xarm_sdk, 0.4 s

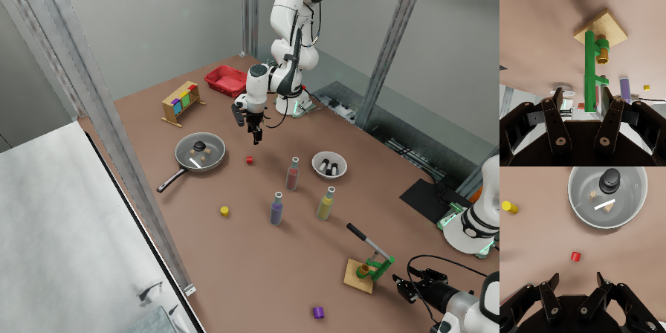R 405 -338 142, 6 -1 -100, -33 -94 -1, 84. L 431 464 185, -19 -74 -64, 97 -24 -1, 61. Camera 1019 443 1100, -39 -52 -76, -80 61 0
right.set_servo_cartesian([405.5, -337.8, 142.1, -179.2, -3.4, -19.2])
right.set_gripper_position(810)
left.set_servo_cartesian([430.5, 463.6, 184.8, -178.9, 50.2, 76.7])
left.set_gripper_position(583)

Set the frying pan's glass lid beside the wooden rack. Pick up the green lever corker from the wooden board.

right.set_servo_cartesian([527.1, -431.2, 147.7, -178.5, -0.7, -43.1])
right.set_gripper_position(806)
left.set_servo_cartesian([438.9, 453.6, 139.0, -179.9, 60.0, 75.2])
left.set_gripper_position(579)
